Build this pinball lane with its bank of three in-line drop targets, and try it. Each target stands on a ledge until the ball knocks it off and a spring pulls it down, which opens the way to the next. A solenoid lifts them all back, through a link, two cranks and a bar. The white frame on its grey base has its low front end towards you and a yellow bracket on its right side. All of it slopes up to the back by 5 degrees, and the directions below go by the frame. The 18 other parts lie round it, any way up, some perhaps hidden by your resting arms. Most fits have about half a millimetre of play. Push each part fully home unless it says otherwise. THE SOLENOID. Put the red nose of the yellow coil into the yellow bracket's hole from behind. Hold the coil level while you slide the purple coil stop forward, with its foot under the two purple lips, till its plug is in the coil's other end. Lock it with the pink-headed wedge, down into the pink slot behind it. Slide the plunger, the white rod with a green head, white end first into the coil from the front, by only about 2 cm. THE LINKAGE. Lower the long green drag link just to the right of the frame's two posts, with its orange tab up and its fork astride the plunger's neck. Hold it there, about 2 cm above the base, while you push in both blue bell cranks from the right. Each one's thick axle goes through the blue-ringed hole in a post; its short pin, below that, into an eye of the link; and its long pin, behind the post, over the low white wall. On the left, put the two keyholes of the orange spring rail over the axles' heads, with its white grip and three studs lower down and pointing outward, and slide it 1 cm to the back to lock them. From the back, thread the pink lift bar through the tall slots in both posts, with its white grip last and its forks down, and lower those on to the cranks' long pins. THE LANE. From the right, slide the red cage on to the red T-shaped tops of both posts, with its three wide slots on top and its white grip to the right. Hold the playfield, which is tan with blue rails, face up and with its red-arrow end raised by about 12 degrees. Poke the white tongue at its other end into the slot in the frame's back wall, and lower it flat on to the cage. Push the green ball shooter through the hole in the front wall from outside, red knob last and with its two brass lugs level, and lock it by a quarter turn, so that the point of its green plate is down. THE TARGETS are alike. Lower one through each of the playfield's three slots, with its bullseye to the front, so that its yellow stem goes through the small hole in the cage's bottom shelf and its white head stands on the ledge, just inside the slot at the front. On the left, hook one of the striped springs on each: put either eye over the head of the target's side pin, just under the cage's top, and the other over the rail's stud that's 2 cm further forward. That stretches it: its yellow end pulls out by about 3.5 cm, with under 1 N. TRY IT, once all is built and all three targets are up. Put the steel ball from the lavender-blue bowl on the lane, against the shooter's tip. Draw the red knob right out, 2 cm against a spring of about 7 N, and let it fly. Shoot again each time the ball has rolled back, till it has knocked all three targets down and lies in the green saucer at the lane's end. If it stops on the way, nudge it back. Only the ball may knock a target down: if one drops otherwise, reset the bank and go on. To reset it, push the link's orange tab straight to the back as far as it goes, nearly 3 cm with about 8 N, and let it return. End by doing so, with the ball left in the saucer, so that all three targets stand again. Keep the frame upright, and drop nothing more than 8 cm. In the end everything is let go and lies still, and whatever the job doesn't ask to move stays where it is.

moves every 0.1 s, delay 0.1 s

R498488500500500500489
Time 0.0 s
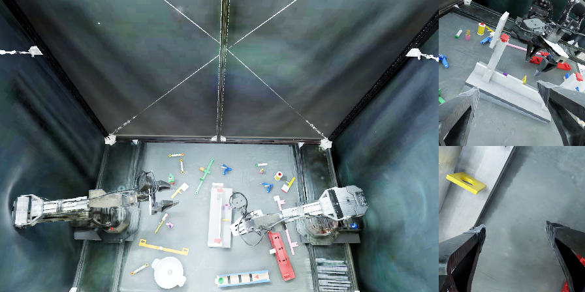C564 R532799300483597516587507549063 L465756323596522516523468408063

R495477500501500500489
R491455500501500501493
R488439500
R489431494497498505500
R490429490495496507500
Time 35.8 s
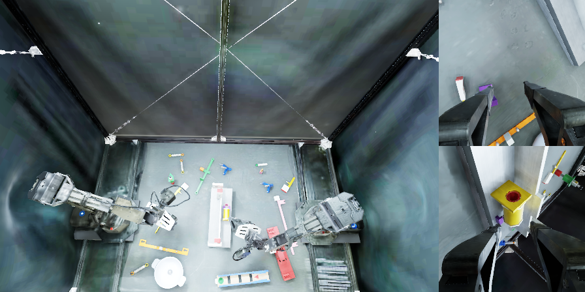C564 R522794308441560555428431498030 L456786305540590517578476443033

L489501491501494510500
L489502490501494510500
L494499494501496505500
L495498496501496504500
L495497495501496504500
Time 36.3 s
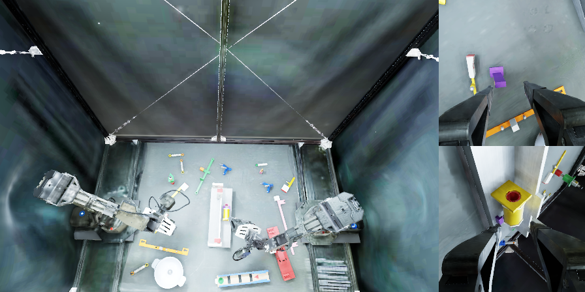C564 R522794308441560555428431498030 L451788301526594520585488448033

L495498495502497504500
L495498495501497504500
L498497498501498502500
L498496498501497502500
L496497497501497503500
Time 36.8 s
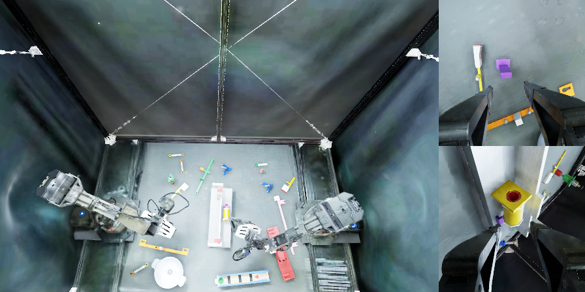C564 R522794308441560555428431498030 L449789299518596523587495451033

L496497497501497503500
L499497498
L501496499
L502496500
L502496500
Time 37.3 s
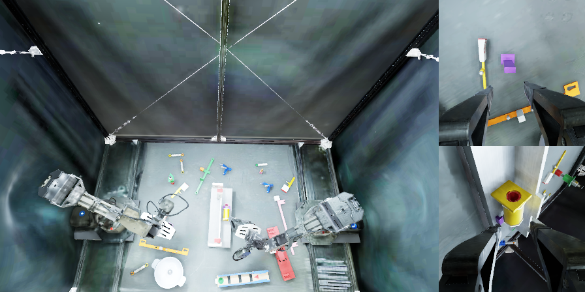C564 R522794308441560555428431498030 L447789298514596524588499453033

L502496500
L502496500
L502496500
L502495500
L502495500
L502497501
L502497501
L502497500
L501497501
L502497501
L502497501
L502497501
L502497501
L502497501
L502497501
L502497501
L502497501
L502497501
L501498501
L502497501
L501498501
L501498501
L501498501
L501498501
L501498501
L501498501
L501498501500497499500
L502497501499494499500
L502497501498490498500
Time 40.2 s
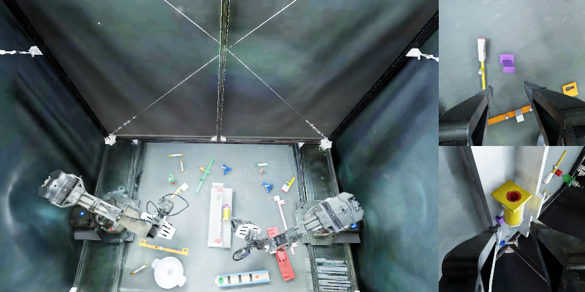C564 R522794308441560555428431498030 L447789298514596524589498455033

L501499501497487499500
L501500503497482499500
L501500503496480499500
L501499503496479499500
L500499503496478499500
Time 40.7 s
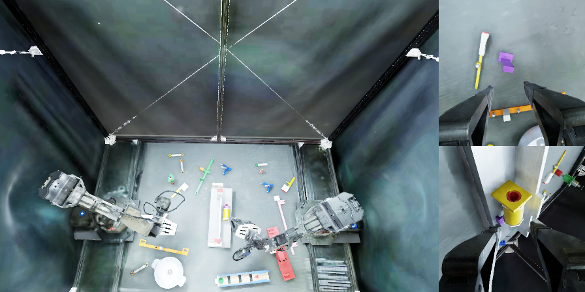C564 R522794308441560555428431498030 L448788297511597523597495477033

L501499503496478499500
L501500502495479499500
L501500502495479499500
L501500503496478499500
L501499503496478499500
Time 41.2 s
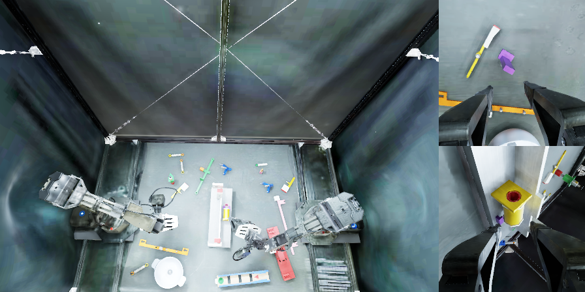C564 R522794308441560555428431498030 L448788297506598518599492514033

L501499502495479499500
L500500502495479500500
L500500503495478500500
L501499502496478499500
L501499502496478499500
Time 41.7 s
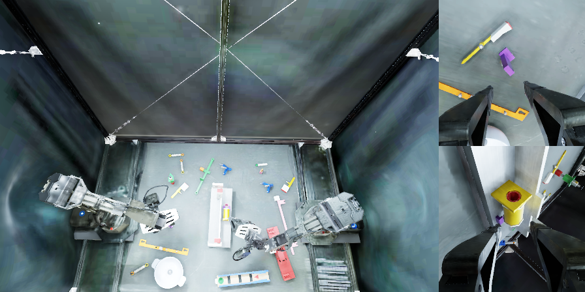C564 R522794308441560555428431498030 L448788297502599514590492542033

L501500502495479499500
L501500502495479499500
L501499502495479499500
L500499502495479499500
L500499502496481499500
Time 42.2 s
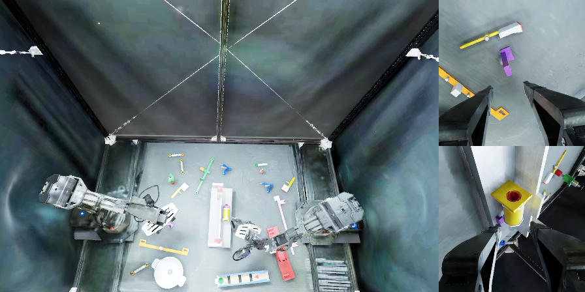C564 R522794308441560555428431498030 L449788297500600507570495571033

L500499501496482499500
L500499501497486499500
L500499501497489499500
L499499501498491499500
L499499502498492500500
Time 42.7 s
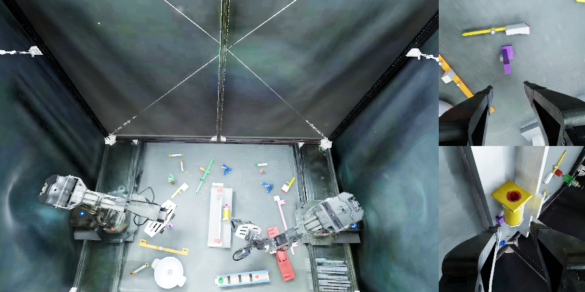C564 R522794308441560555428431498030 L450788297501600503555497583033

L498500502499494500500
L498500502499496500500
L498500501
L498500501
L498500501
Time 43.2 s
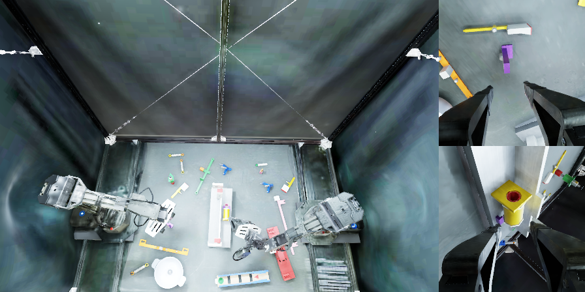C564 R522794308441560555428431498030 L450788297501600503552497586033

L498500501
L498500501
L498500501
L497501501
L497501500
L498501500
L498502500
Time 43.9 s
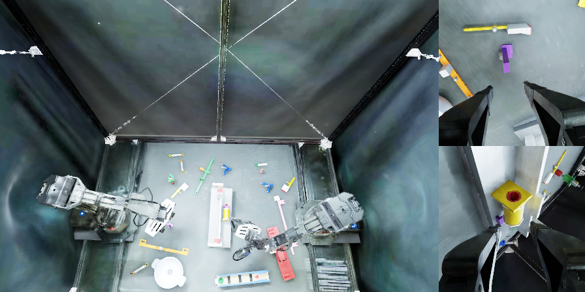C564 R522794308441560555428431498030 L450787297501600502551497586033

L498501501
L498510501
L498518501499501501500
L499516501
L499516501
L498516500
L498514501
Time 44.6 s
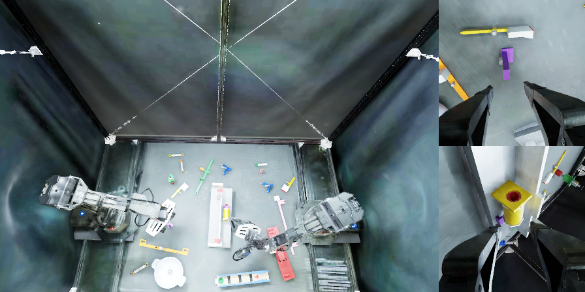C564 R522794308441560555428431498030 L450792298502600501551498586032

L498513500
L498512500
L497512500
L497510501
L497510500
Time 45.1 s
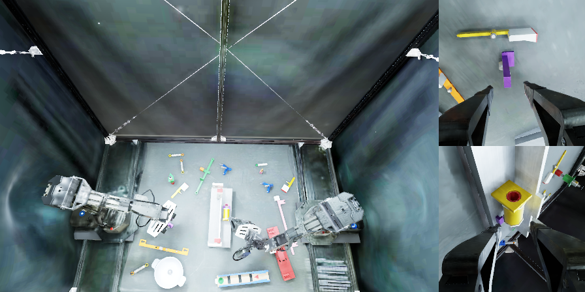C564 R522794308441560555428431498030 L450796298502600501551498586032

L497511500
L497510501
L497507500
L497505500
L497504500
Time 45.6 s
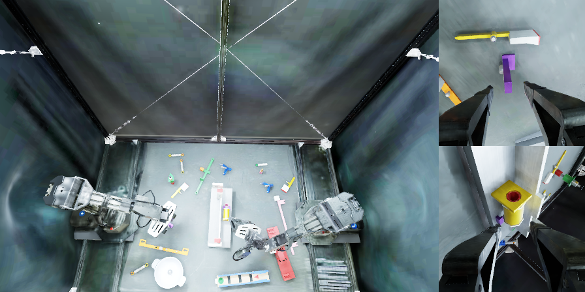C564 R522794308441560555428431498030 L450798298502600501551498586032

L497504500
L497504500
L497504500
L498503500
L498502500
L498502500
L498502500
L498502500
L498502500
L498502500
hold
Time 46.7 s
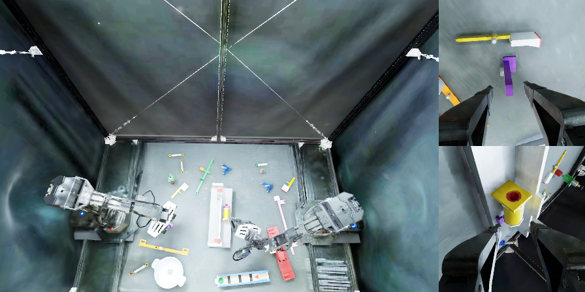C564 R522794308441560555428431498030 L449799298501600501551499586032

hold
hold
L500500500500500500468
L500500500500500500468
L500500500500500500482
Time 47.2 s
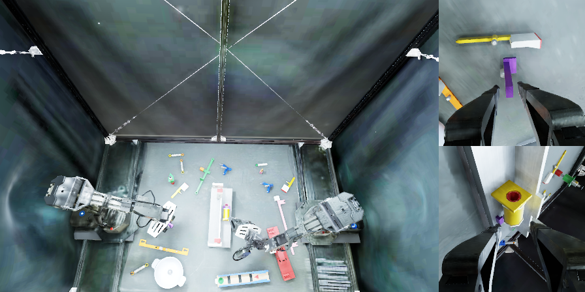C564 R522794308441560555428431498030 L449799298501600501551499586013

L500500500500500500494
L500500500500500500494
L500500500500500500494
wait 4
L500493500
L500486500
L505475501
L512467502500498498494
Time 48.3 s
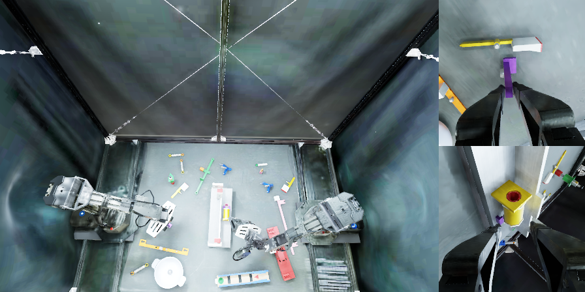C564 R522794308441560555428431498030 L448798298498600502551499586007

L526475507499496498494
L537486513499493498494
L541494515499492498494
L541498514500492498494
L543499514500493498494
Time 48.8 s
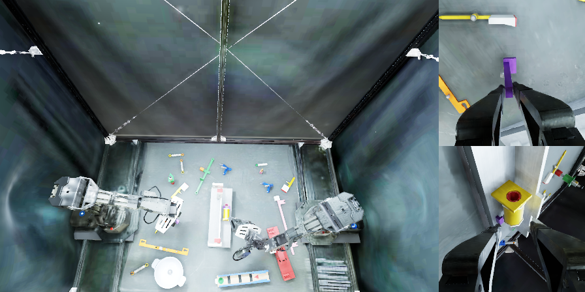C564 R522794308441560555428431498030 L460792302498600501545500589007

L542499514500493498494
L530497511500494498494
L526497509500495498494
L524496507500495498494
L524496508500495498494
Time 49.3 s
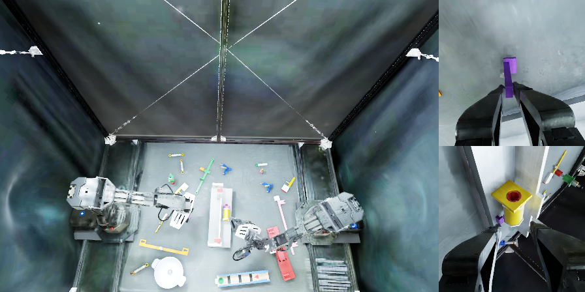C564 R522794308441560555428431498030 L471794306498600501539500592007

L522496508499496498494
L518495507499496497494
L516494505500497497494
L514494504500497497494
L514494504500497498494
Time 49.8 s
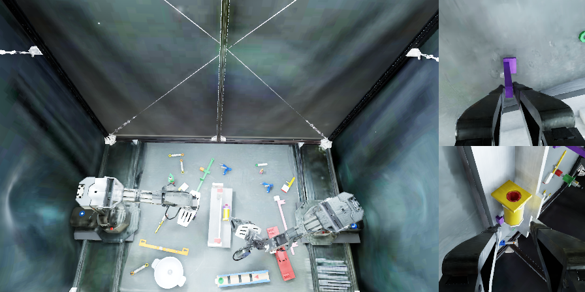C564 R522794308441560555428431498030 L477795308498600501536500593007

L514493505500497497494
L514493505500497497494
L513493504500497497494
L510493503500498498494
L508493502
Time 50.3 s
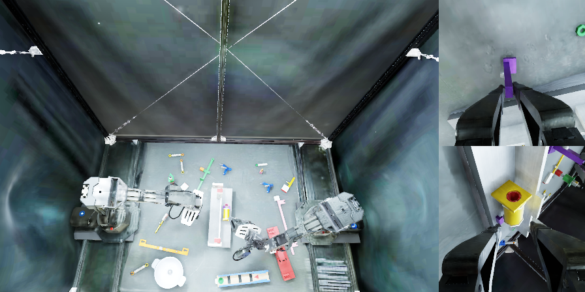C564 R522794308441560555428431498030 L480795309498600501534500594007

L506493502
L506492502500498497494
L506492502500498497494
L506493502500498497494
L506493502500499497494
L506493502500499497494
L505493502
L505493502
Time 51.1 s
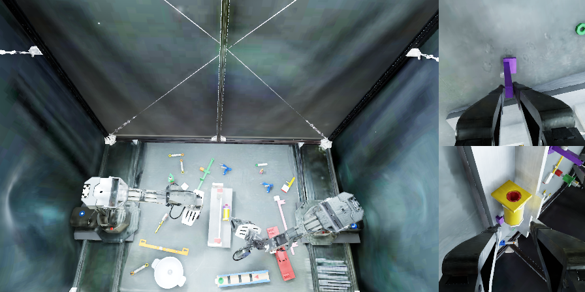C564 R522794308441560555428431498030 L481795309498600501533500594007

L505493502
L505493502
L504493501
L504493500
L504493500
L504493500
L503494500
L503494500
L503494500
L503494500
L502495500
L501495500
L502495500
L502495500
L502496500
L502495500
L502495500
L502495500
L502495500
L502499500
L502504500
L501503500
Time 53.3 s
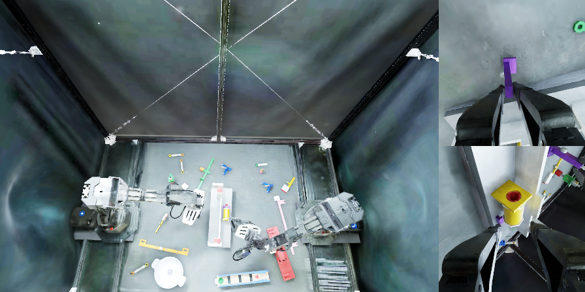C564 R522794308441560555428431498030 L482795309500600501533499594007

L499506500
L497509500
L496511500
L496512500
L496513500
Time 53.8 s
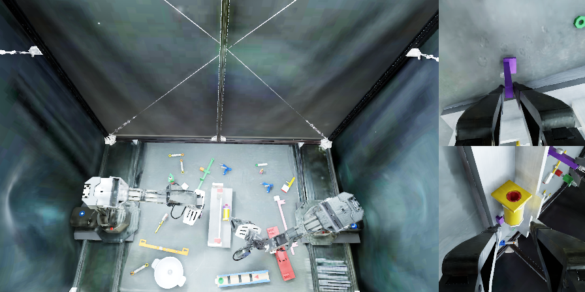C564 R522794308441560555428431498030 L483796310502600501533499594007

L496512500
L495510500
L495507500
L495505500
L496505500
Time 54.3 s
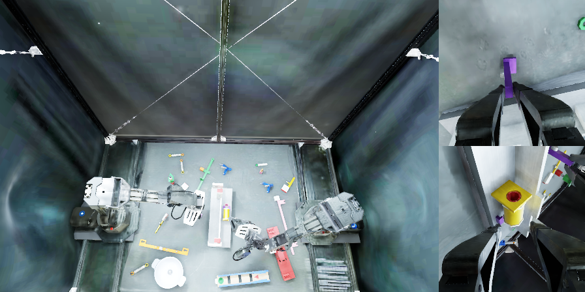C564 R522794308441560555428431498030 L483798309502600501533499594007

L496505500
L496505500
L496505500
L496504500
L497503500
L498502501
L498502501
L498502501
L498502500
L498502500
hold
hold
L498501499
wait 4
L499501500500500500514
L500500500500500500512
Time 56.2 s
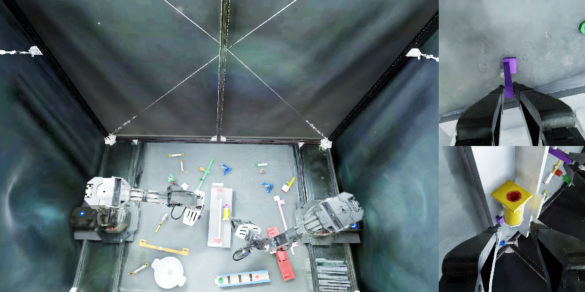C564 R522794308441560555428431498030 L482800310501600501533499595008

L500500500500500500509
L502499500
L502499500
L502499500
L502499500
L502499500
L502499500
hold
R499493500498502501500 L501494500
R497487500495504502500 L501488500
R494475499489508505500 L502479500
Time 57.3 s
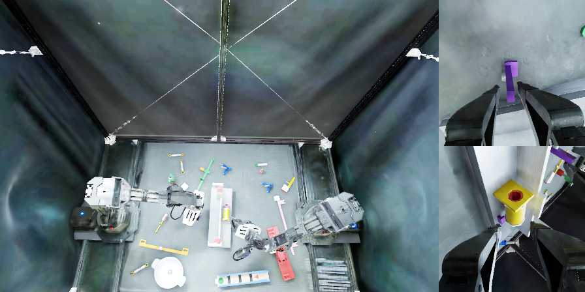C564 R523794308443561555427432500030 L481800310499600501533500595018

R490465498485510508500 L503470500
R489457498481511510500 L498464500500501495500
R489454497479511510500 L493463499500502492500
R489452495479509510500 L483467497501503489500
R490451493479508511500 L474475496502505487500
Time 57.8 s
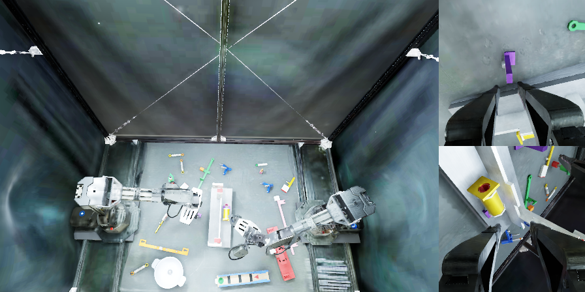C564 R521781306444568548434429524030 L480789309504600501533498594018

R492463495485506509500 L479484496501505490500
R492462493485504509500 L479486495501505490500
R492458492484503509500 L476487495501506489500
R492460494485503509500 L479488495501505490500
R490461495485504510500 L476487494502505489500
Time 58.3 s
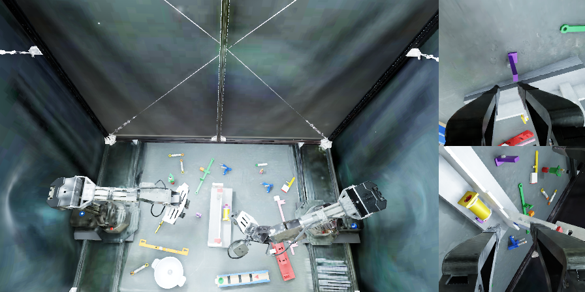C564 R519766302439572534444431546030 L469781309521598502537490592018

R487461494483505511500 L472486493502506488500
R480473499483511510500 L472485493502507487500
R474486504484516509500 L474487494502507488500
R470498506485518508500 L478490495502506490500
R469503508485519507500 L481492495502505492500
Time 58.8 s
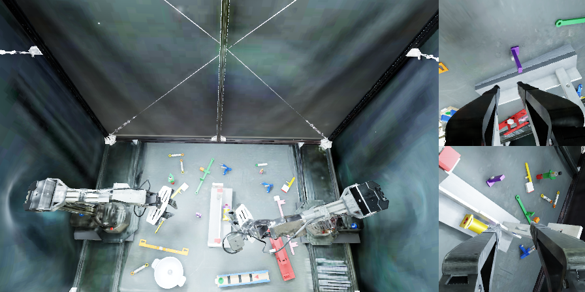C564 R513759301437572528459438567030 L459775307538593502540481590018

R469504509486518507500 L485495496501504495500
R469504511486519507500 L489497496501504496500
R469505511486519507500 L494500497501503498500
R469506511486519507500 L497502498
R469507512487519508500 L499503498
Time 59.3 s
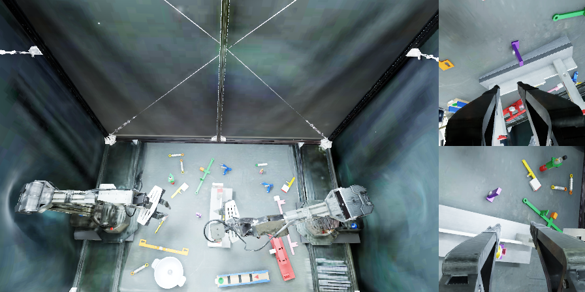C564 R502764304440574530484452586030 L453772306545589502541477588018

R469507514487519508500 L500503498
R470508514487518508500 L500503498
R471509516487519508500 L500504498
R473512515487518507500 L500503498
R475515514487517506500 L500503499
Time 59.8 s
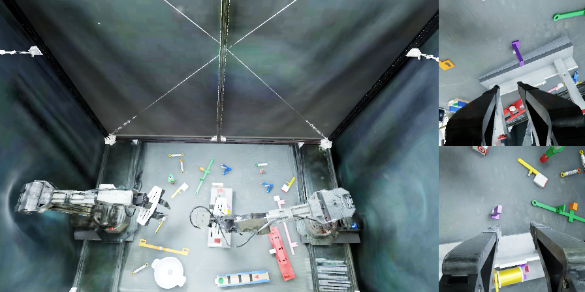C564 R491772308444576532513470594030 L453772306546589502541477588018

R484520508486512503500 L500504499
R492520504486507500500 L500504498
R496517501487504500500 L500504498
R496509502492502500500 L500503499
R497507502493501500500 L500503499
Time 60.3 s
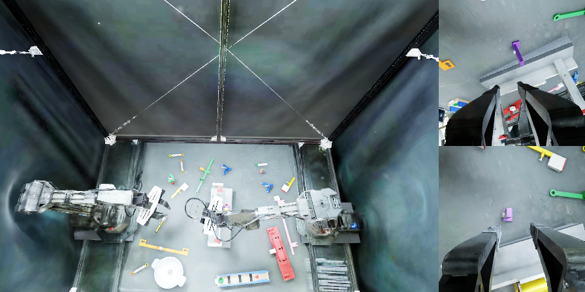C564 R488784309449583525527488596030 L453772306545589502541477588018

R498508502493501500500 L500503499
R497507502494502501500 L500503499
R498506504495502501500 L500503499
R499505503496501500500 L500503499
R499504503496501500500 L500503499
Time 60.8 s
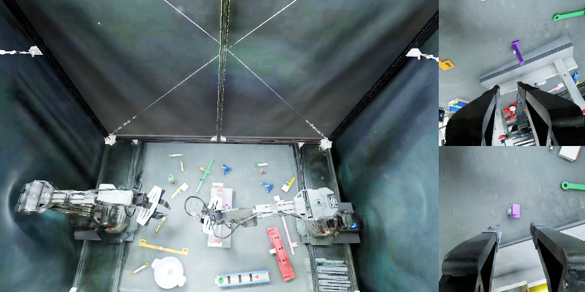C564 R488788308451585519528495596030 L453772306546589502541477588018

R499504504496502501500 L500503499
R498503504496502501500 L500503499
R499503504496501501500 L500503499
R499501504 L500503499
R498498504 L500503499
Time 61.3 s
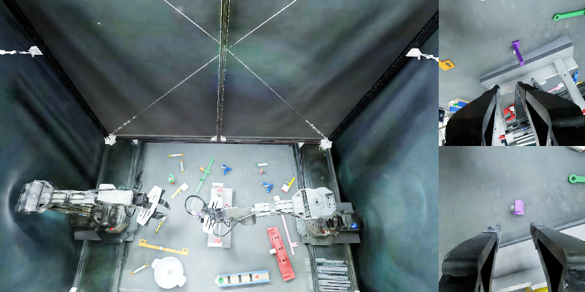C564 R488791307452587515529500596030 L453772306546589502541477588018

R498497504 L500503499
R497496505 L500502499
R498496505
R497495504
R497495505
R497495505
R497495504
R498495504
R497495504
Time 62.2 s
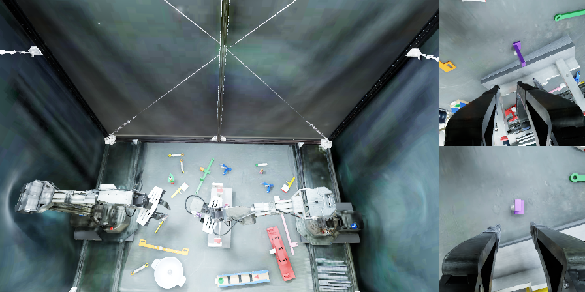C564 R488792308452587514529500596030 L453773306545589502542477588018

R498496503
R498496502
R498496502
R498496502
R498496502
R498496502
R498496501
R498496502
R498496502
R498496501
R499497500
R499497500
